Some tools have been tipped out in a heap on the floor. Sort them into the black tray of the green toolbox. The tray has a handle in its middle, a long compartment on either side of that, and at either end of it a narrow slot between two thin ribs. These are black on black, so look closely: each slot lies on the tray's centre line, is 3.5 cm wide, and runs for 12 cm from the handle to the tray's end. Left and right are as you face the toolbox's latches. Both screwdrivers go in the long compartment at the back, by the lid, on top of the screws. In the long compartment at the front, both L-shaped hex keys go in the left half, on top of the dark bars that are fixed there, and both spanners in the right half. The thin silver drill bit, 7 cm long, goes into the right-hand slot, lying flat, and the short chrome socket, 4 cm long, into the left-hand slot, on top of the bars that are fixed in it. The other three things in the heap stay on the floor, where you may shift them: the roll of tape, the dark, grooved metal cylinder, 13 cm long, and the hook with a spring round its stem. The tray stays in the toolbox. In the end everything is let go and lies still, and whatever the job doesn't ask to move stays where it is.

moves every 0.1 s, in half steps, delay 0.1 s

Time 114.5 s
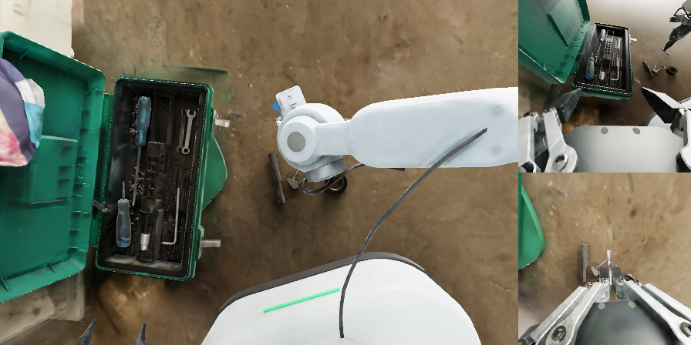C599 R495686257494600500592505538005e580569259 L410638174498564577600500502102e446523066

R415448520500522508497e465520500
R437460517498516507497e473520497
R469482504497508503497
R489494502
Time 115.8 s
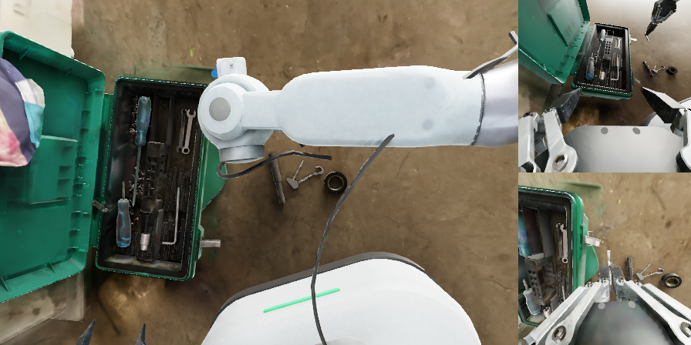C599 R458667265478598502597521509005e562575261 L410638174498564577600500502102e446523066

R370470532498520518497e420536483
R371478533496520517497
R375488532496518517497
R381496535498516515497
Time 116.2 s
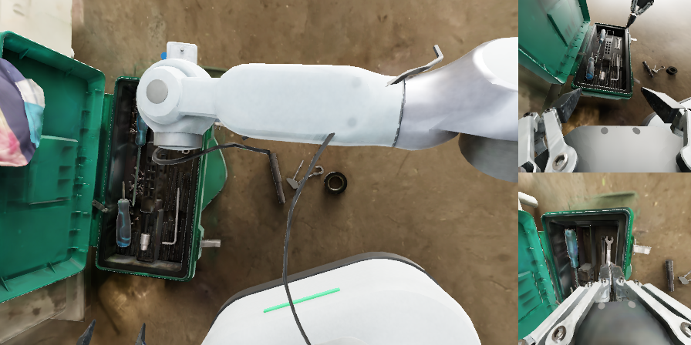C599 R434662270467594503594533498005e548580259 L410638174498564577600500502102e446523066

R414528527498512510497
R441556521498508504497
R475568514
R488562505
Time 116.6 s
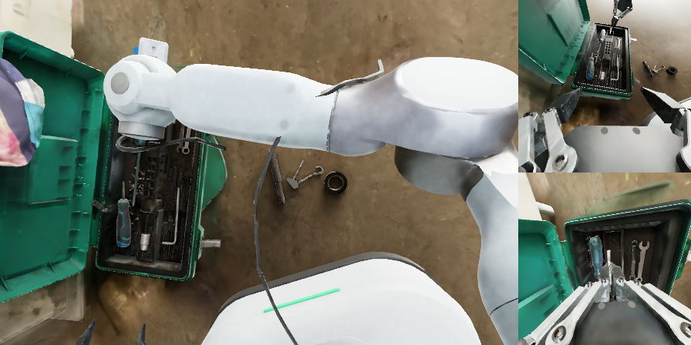C599 R413667275459591505591541489005e532582255 L410638174498564577600500502102e446523066

R496550504
R496540501
R499522501
R500508500
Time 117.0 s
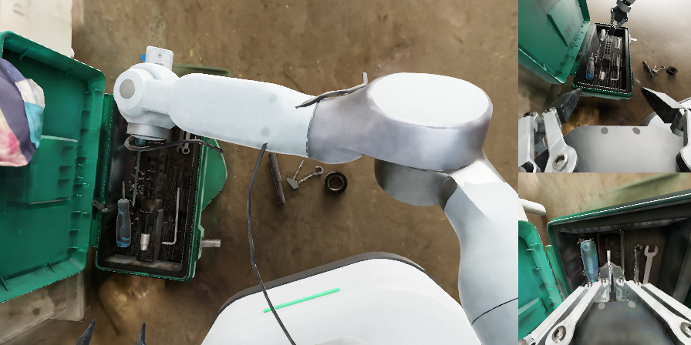C599 R411676276460592505591540488005e527584252 L410638174498564577600500502102e446523066

hold
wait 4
R501500499501500501514
R501500499501500501506
hold
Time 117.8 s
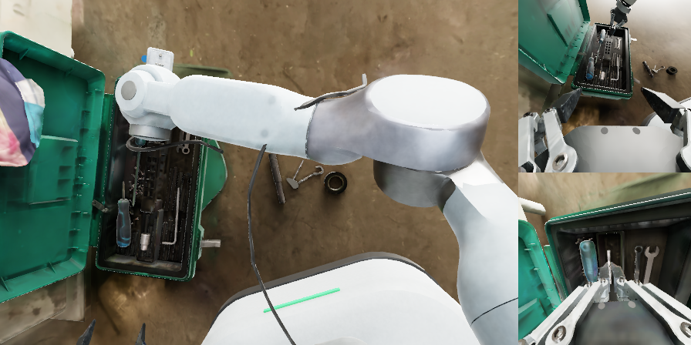C599 R411676276460591505591541489009e527584252 L410638174498564577600500502102e446523066

R501498501
R508478500
R518456500e529484523
R517428498e535478530
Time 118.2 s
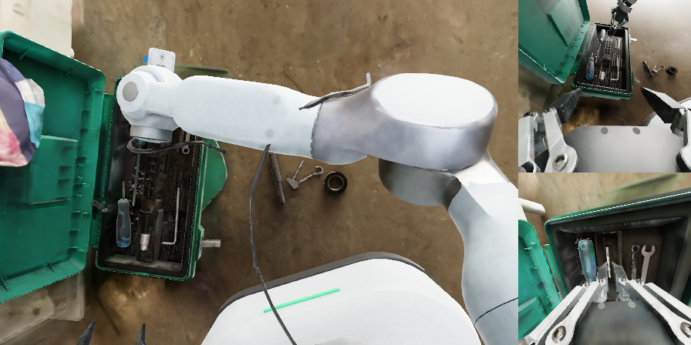C599 R413674275460592505591540488010e530584253 L410638174498564577600500502102e446523066

R516410497
R548426476494508497500
R584450459489518491500
R608482443486524488500
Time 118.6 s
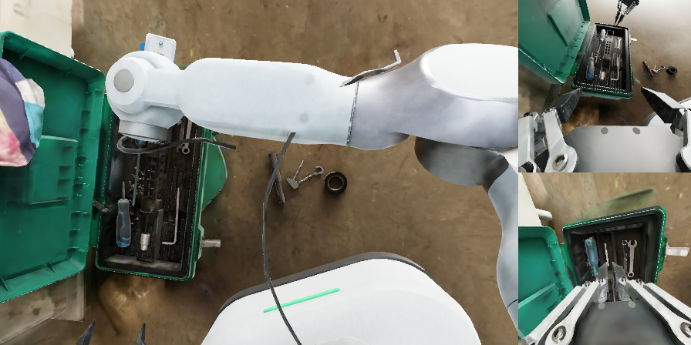C599 R419661275462592506591539485010e537580258 L410638174498564577600500502102e446523066

R611498438488526489500
R617510435488528487500e583526473
R617512435488528487500e581522470
R611522438489530488500
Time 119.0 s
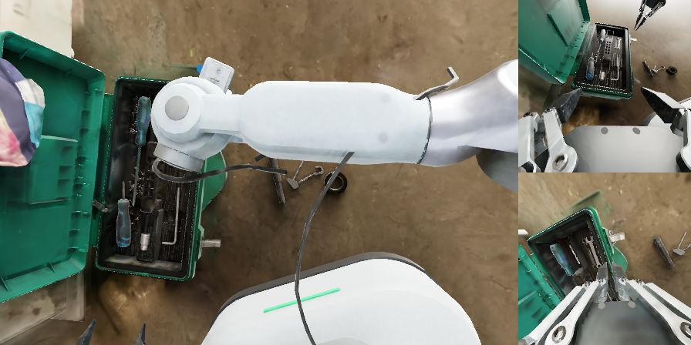C599 R447661263474597504588525461010e556584254 L410638174498564577600500502102e446523066

R613532443491530487500
R610546443489532485500
R608556446492532485500
R603568447492532485500
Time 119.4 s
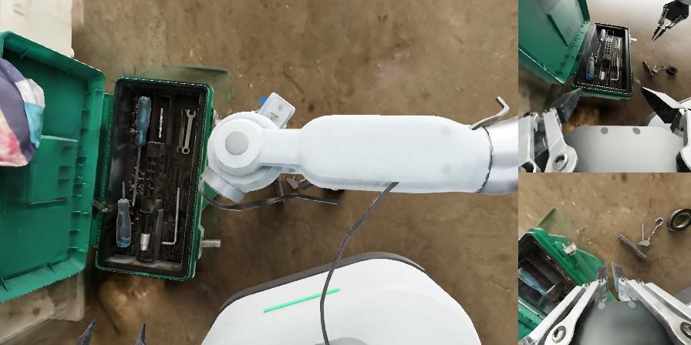C599 R470669253485599502578513439010e571587247 L410638174498564577600500502102e446523066

R599576448492532485500
R593584454495532486500e544538423
R587588459496532487500e539544408
R571572463495528488500
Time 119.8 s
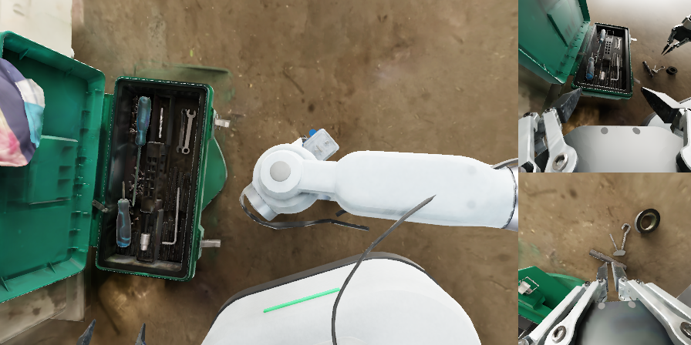C599 R489685244495600501563504422010e581592236 L410638174498564577600500502102e446523066

R554554476498520491500
R522526488499510496500
R509510495
hold
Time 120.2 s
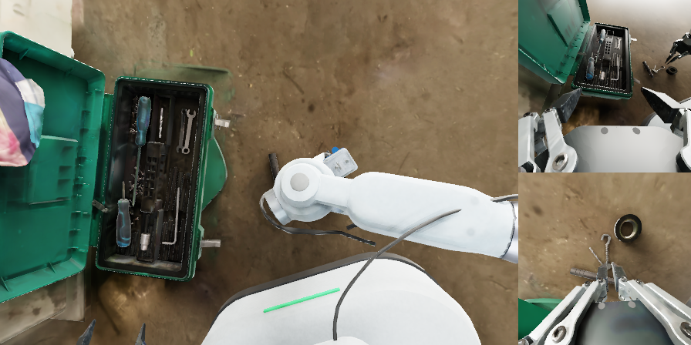C599 R498694239500600500554500416010e584597224 L410638174498564577600500502102e446523066

hold
hold
hold
R501520501500504500510
R501540501500506500510
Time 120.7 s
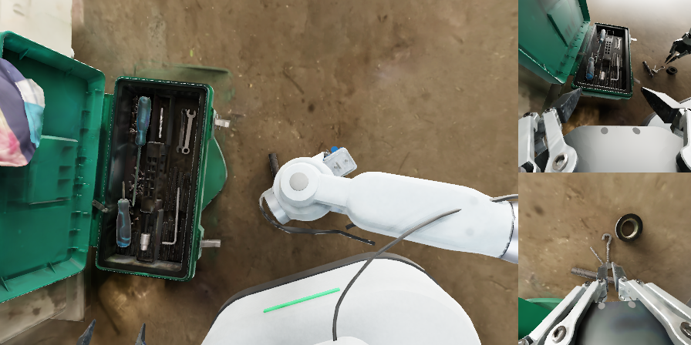C599 R498694240500600500554500416010e584598224 L410638174498564577600500502102e446523066

R503556500499506499507e483528448
R504562502499508499500e478534439
R504550496497506500500
R507536499
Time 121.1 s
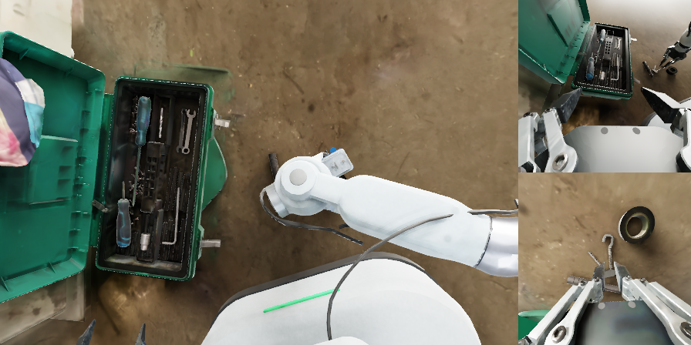C599 R498705240500600500550500413019e580603216 L410638174498564577600500502102e446523066

R501520501e489514467
R499516496e488516460
R499512493
R503510497
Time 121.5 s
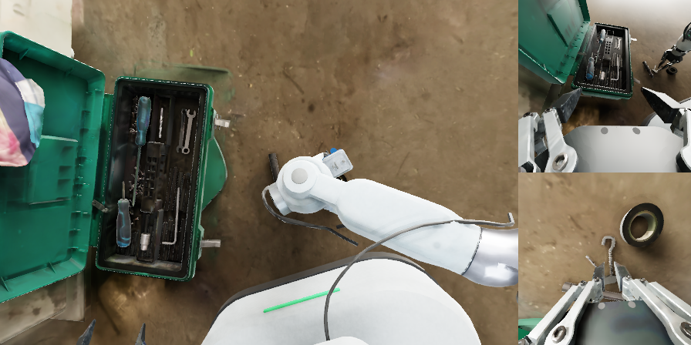C599 R498709240500600500549500413019e578605210 L410638174498564577600500502102e446523066

R500504500
Re495506486
Re495506486
hold
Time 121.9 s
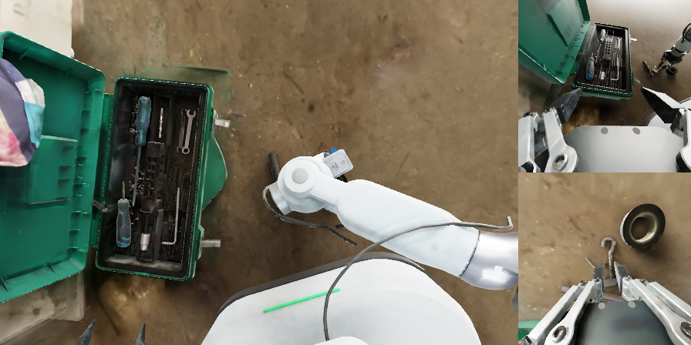C599 R498710241500600500549500413019e577606209 L410638174498564577600500502102e446523066

hold
hold
hold
hold
R500500503500500500481
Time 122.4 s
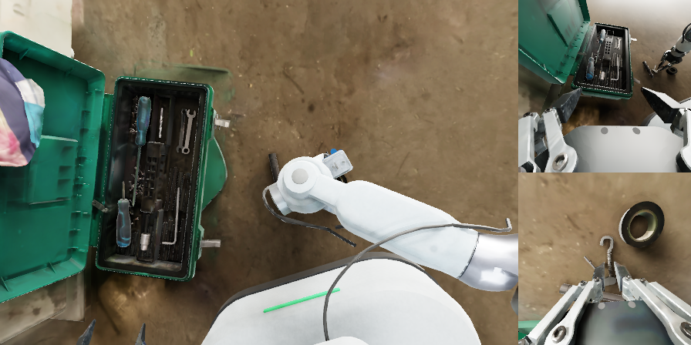C599 R498710240500600500549500413019e577606208 L410638174498564577600500502102e446523066

R500500500500500500481
R500500500500500500489
R499500499500500500495
R499500499500500500495
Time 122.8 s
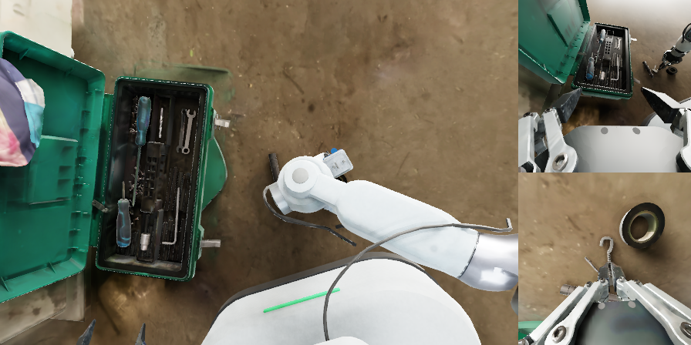C599 R498710240500600500549500413006e578606208 L410638174498564577600500502102e446523066

R500500500500500500495
R504480504
R511460509
R532464536
R549474558e529490496
R565488568503502497495e527490491
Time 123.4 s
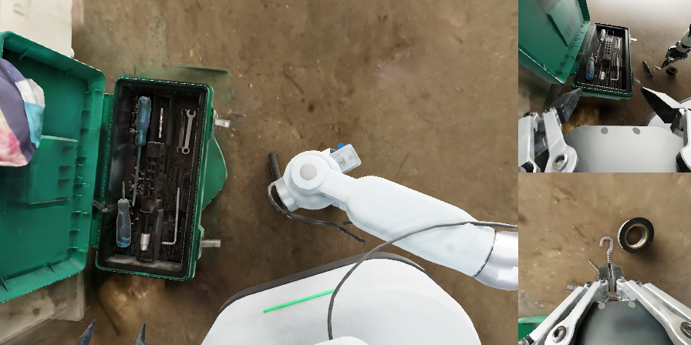C599 R503704244501600500550499413006e581604209 L410638174498564577600500502102e446523066

R566496564
R550514546
R535530533
R514532512
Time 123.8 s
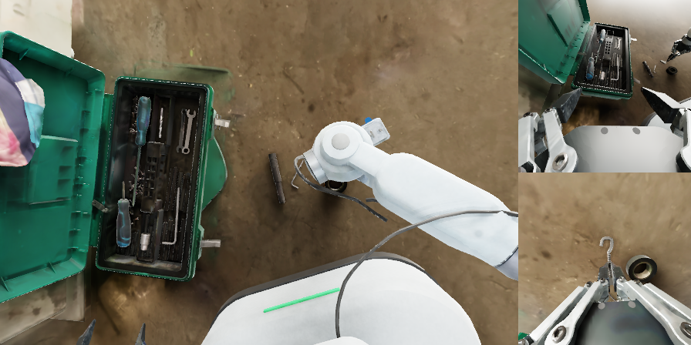C599 R514705255502600501549500413006e586602209 L410638174498564577600500502102e446523066

R505530506
R499516501
R499504501
hold
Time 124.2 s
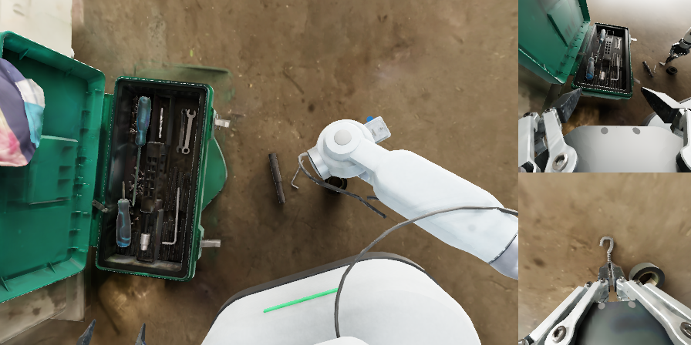C599 R515710256502600501549500413006e585603209 L410638174498564577600500502102e446523066

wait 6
R500500500501500499514
R500500500501500499512
R500498500500500500509
hold
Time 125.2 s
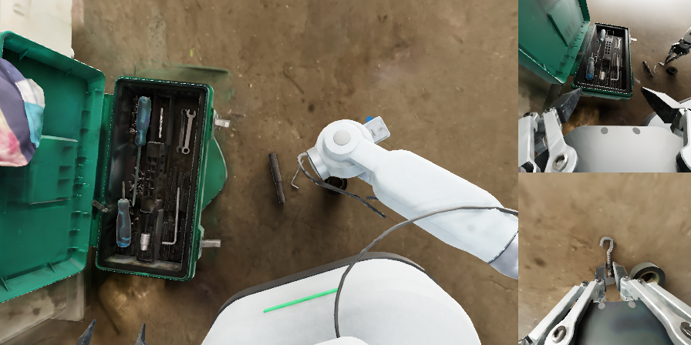C599 R515710256502600501549500413015e585603209 L410638174498564577600500502102e446523066

R500480500
R499460499
R492440497500496500500
R485428495500490500500
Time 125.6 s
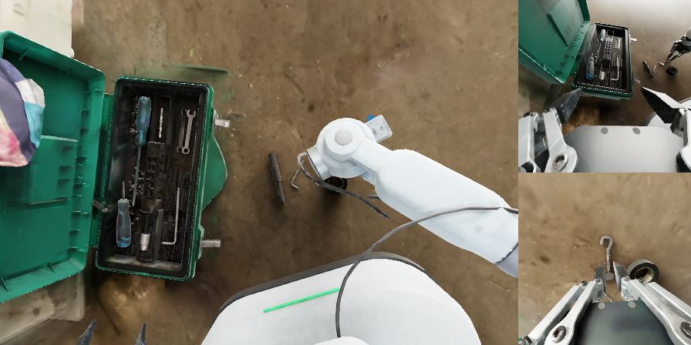C599 R515705256502600500549499413016e586602210 L410638174498564577600500502102e446523066

R450444478501464501500
R420466462500442503500
R408484446497436503500
R413490452500440503500
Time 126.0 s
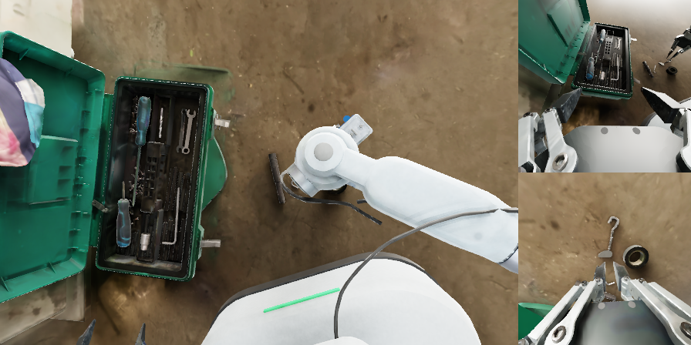C599 R504695250501600500572499431016e585601215 L410638174498564577600500502102e446523066

R435494461499454501500
R455496471500466500500
R481500491501482499500e489494526
R496500496e498494518
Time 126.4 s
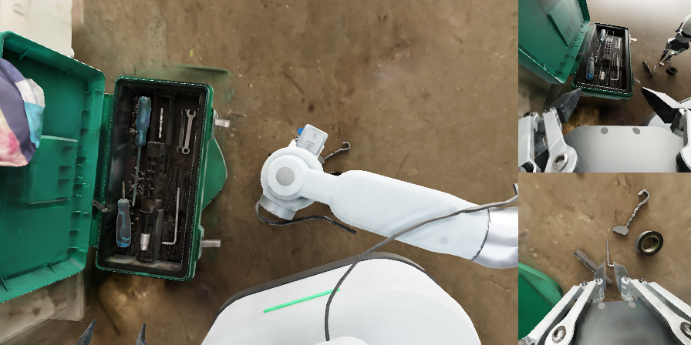C599 R492694243500600500589500455016e578602220 L410638174498564577600500502102e446523066

R506502503
R504502502
R504502502
R504502502
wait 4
R500522500
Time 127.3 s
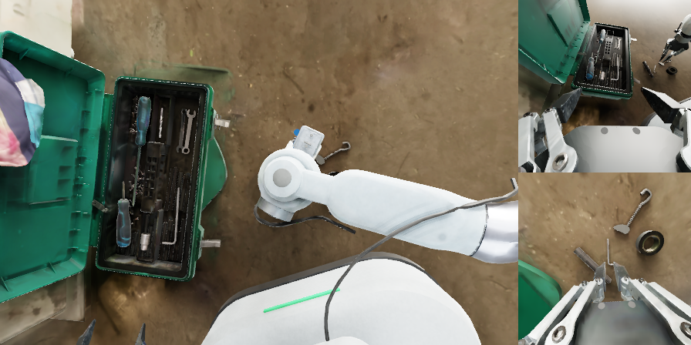C599 R492694243500600500590500457016e577602222 L410638174498564577600500502102e446523066

R501542501
R504558496499502499500
R504564496
R503550494
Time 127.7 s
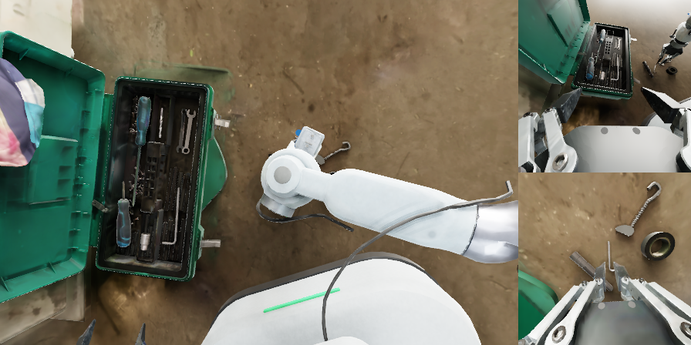C599 R492702244500600501590500456016e576603221 L410638174498564577600500502102e446523066

R503534497
R499520499e495498510
R497514497e497496511
R500510500
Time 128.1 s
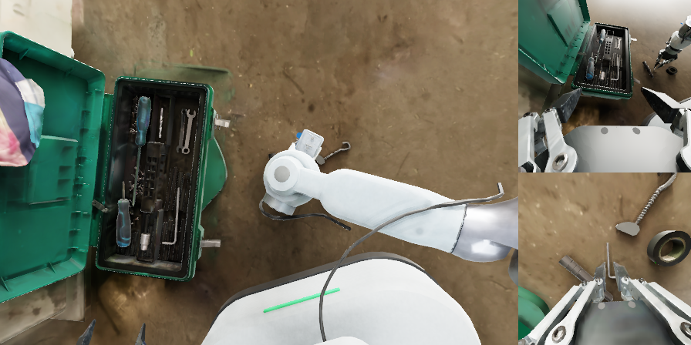C599 R492709243501600500590500456016e574603220 L410638174498564577600500502102e446523066

R500508500
R497504497
R499504499
R500504497
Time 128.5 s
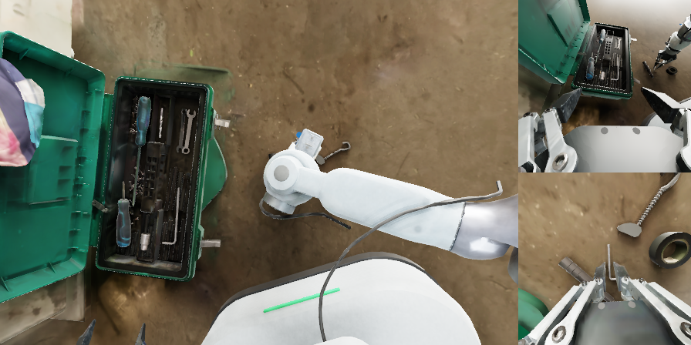C599 R492710244501600501590500456016e574603221 L410638174498564577600500502102e446523066

R500504497
R500504497
R500504497
R500504497
R500504497
R500504497
R500504497
R500504497
R500504497
R500504497
R500504497499500501484
R500504497499500501484
R503502494499500499491
R502500496
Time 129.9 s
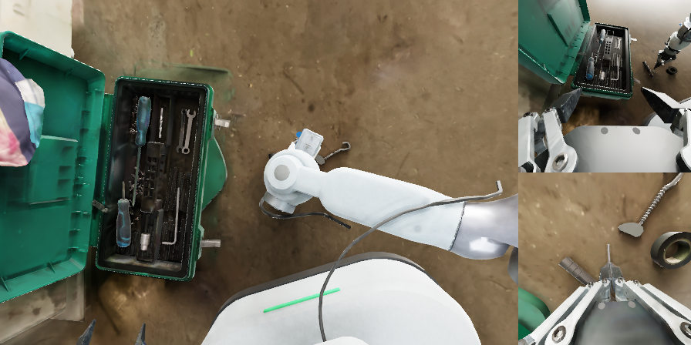C599 R492710244500600500590500456003e574603221 L410638174498564577600500502102e446523066

R502502496
hold
R500478497
R500456497
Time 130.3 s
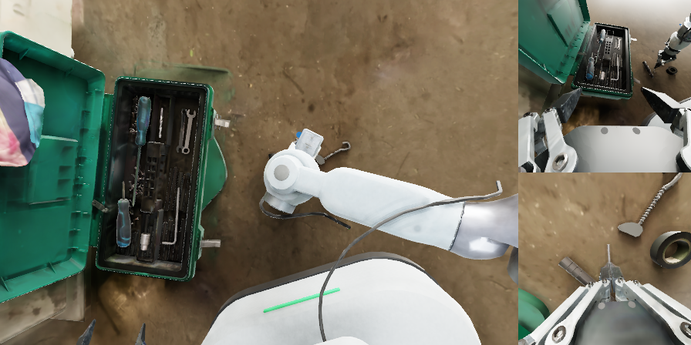C599 R492710244501600500590499456003e574603221 L410638174498564577600500502102e446523066

R486434499501498504498
R475424499501496507498
R458412492501490510498
R447402486501486513498
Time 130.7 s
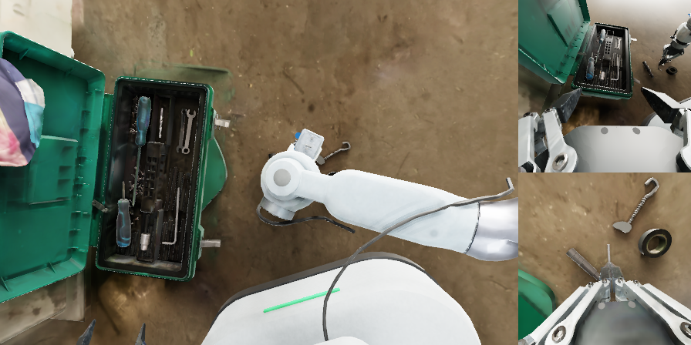C599 R492700242501600499590499457003e577602222 L410638174498564577600500502102e446523066

R436400480503482516498
R433402477503478516498e497484538
R444420480502482514498e492482542
R458438489502488511498
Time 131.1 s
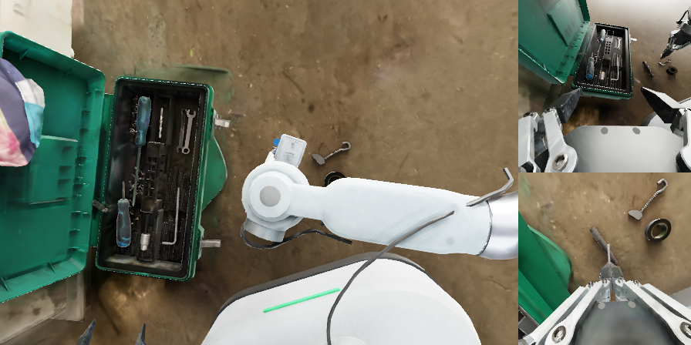C599 R480680237491600499595508469003e577599227 L410638174498564577600500502102e446523066

R481468493503494506498
R489484497
R493494501e497496511
R494494503e498496510
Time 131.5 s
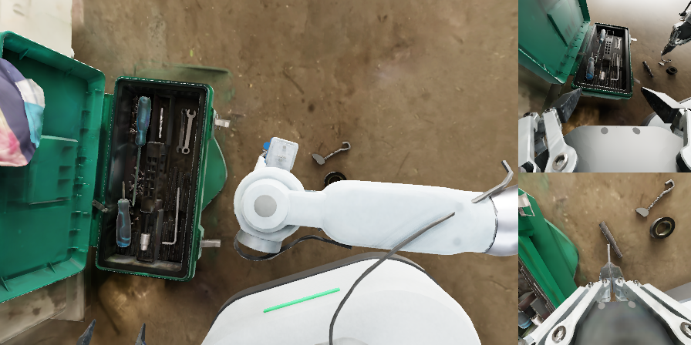C599 R477675235489599500596511473003e576598230 L410638174498564577600500502102e446523066

R496494504
R497494503
R497496503
hold
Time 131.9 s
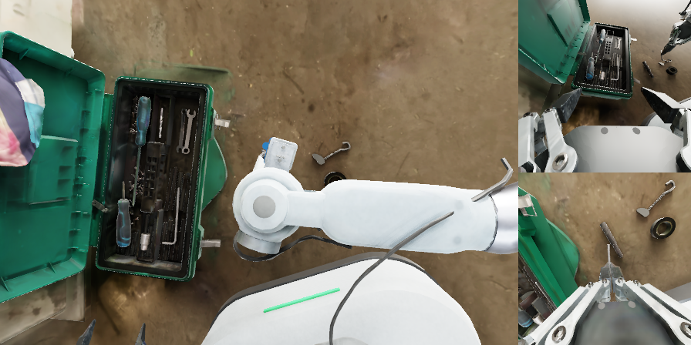C599 R477675236488599500596511473003e576598231 L410638174498564577600500502102e446523066

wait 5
R478486493500498503498
R457474488501496507498
R422456479503492516498
R402448475505490517498e446500527
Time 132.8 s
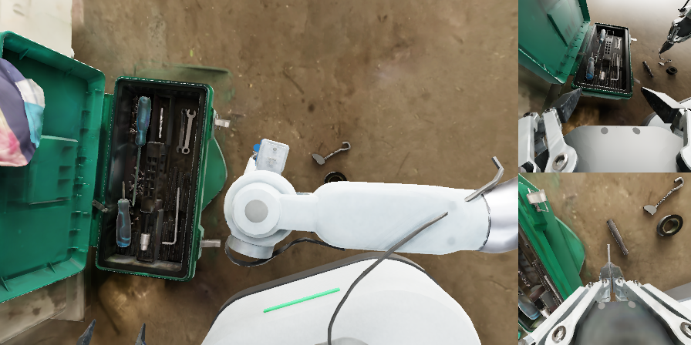C599 R471671235484599501596515475003e572598232 L410638174498564577600500502102e446523066

R383448469505490520498e430500530
R378454470506490522498
R378468467506490519498
R378476467506492519498
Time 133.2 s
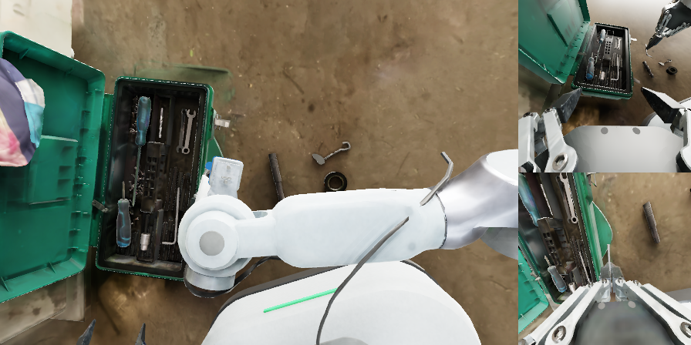C599 R447661228470595503594530482003e559599235 L410638174498564577600500502102e446523066

R381490470506494516498
R389502473505494514498e422500500
R417534483504496510498e445496501
R448562496
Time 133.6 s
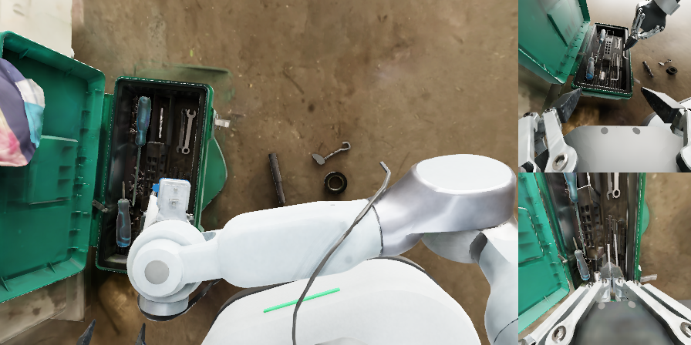C599 R422658222457590505589543488003e544601234 L410638174498564577600500502102e446523066

R476570500
R487560501
R493550501
R494542500
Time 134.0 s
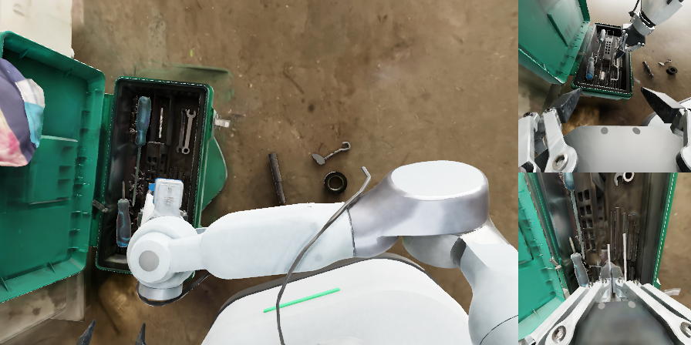C599 R416670222457590505589544489003e539602232 L410638174498564577600500502102e446523066

R497522500
R501510499
hold
hold
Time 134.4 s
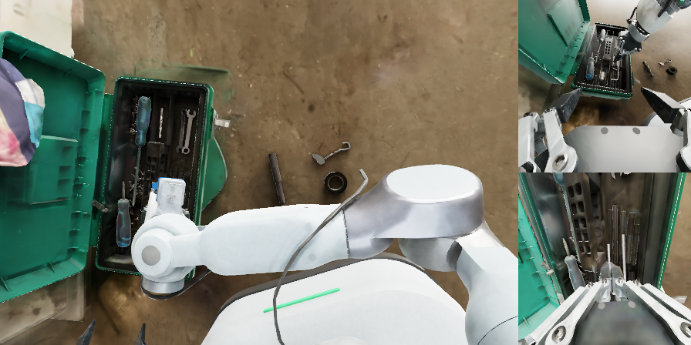C599 R416674222457590505589543489003e538602231 L410638174498564577600500502102e446523066

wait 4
R500500500501500501514
R500498500501500501507
hold
hold
R511478501e510490520
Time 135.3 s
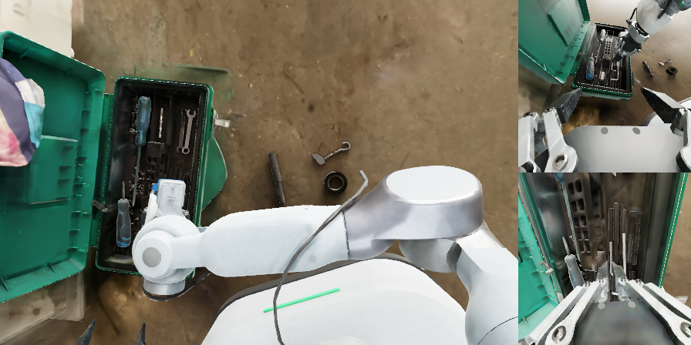C599 R416674222457590505589544489009e538602231 L410638174498564577600500502102e446523066

R521456500e517488528
R518424500
R516406494
R514390495
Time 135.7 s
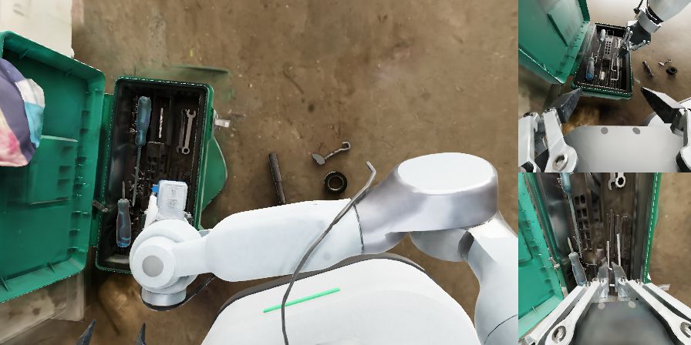C599 R420664222458591506590543489009e541600235 L410638174498564577600500502102e446523066

R519386497
R516402497
R514420495e499464550
R510458496e498470540
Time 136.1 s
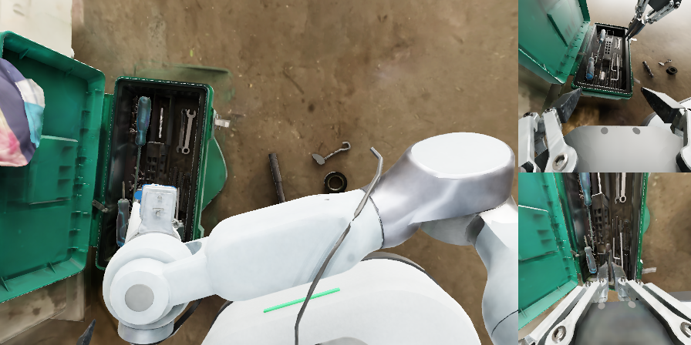C599 R424645221457590505589543488009e542597241 L410638174498564577600500502102e446523066

R501482504
hold
hold
hold
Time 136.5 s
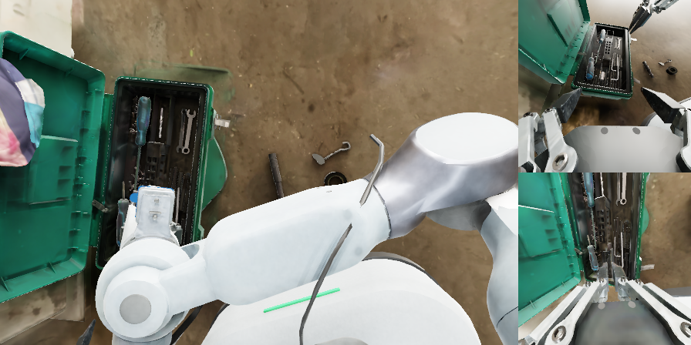C599 R425641221457590506589544489009e541593245 L410638174498564577600500502102e446523066

hold
hold
hold
hold
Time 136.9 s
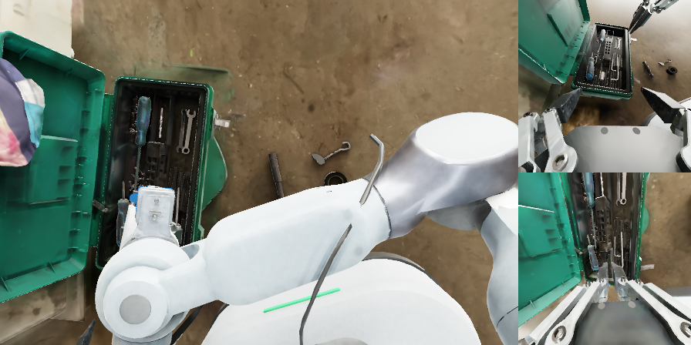C599 R425641221457590506589544489009e541593245 L410638174498564577600500502102e446523066

hold
hold
hold
hold
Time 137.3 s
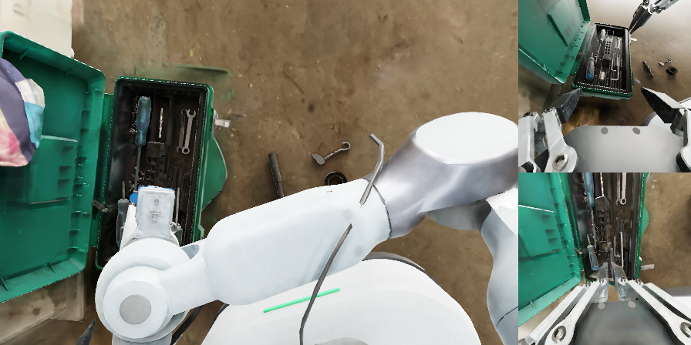C599 R425641221457590506589544489009e541593245 L410638174498564577600500502102e446523066

hold
hold
hold
hold
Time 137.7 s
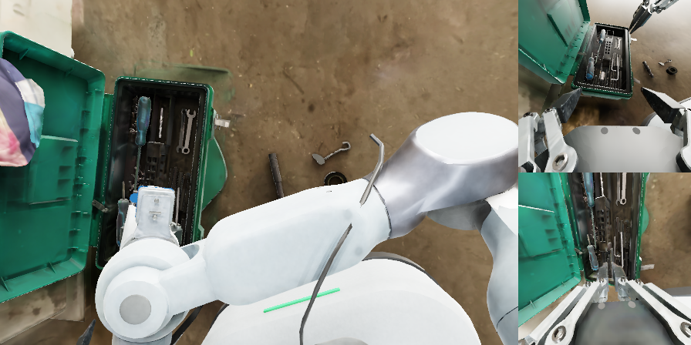C599 R425641221457590506589544489009e541593245 L410638174498564577600500502102e446523066

done
